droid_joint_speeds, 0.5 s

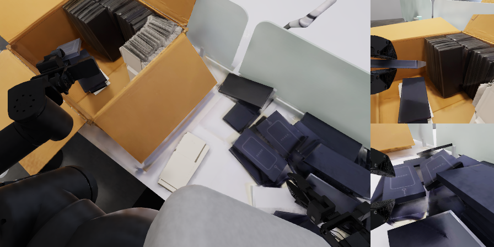R joints -4 -46 14 -82 -118 52 -9, 418 -201 75, 41 72 -57, -33 -47 -82, 40. L joints 57 41 43 -142 -27 69 -28, 262 667 274, 49 66 -56, -28 -49 -83, 15. Camera 132 63 900, 27 20 -94, 59 -81 0

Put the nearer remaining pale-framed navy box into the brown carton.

[-0.06, 0.07, 0.07, 0.10, 0.13, -0.02, 0.10, 0.55, -1.11, 0.30, -1.03, 0.95, 0.10, 0.30, 0.24, 0.90]
